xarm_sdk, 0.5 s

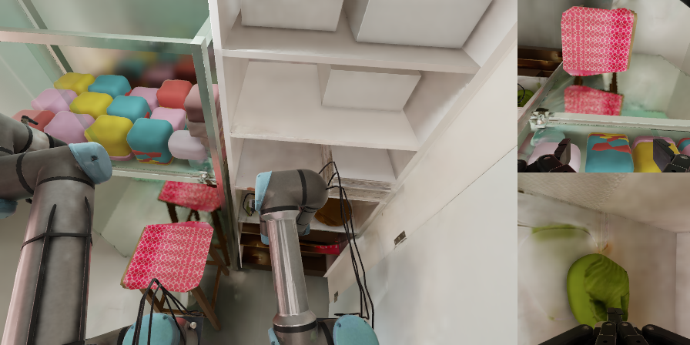R 677 -66 -202, 66 -7 -75, 74 -7 66, 0. L 379 471 402, 44 -1 -90, 2 100 0, 87. Camera -52 6 917, 64 -1 -77, 1 -100 2
right.set_servo_cartesian([677.1, -65.7, -201.9, 138.4, 0.2, 84.6])
right.set_gripper_position(4)
left.set_servo_cartesian([379.1, 470.9, 402.2, -180.0, 26.4, 178.9])
left.set_gripper_position(845)

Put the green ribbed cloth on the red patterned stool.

right.set_servo_cartesian([700.6, -70.2, -219.2, 136.9, -0.1, 84.5])
right.set_gripper_position(0)
left.set_gripper_position(846)
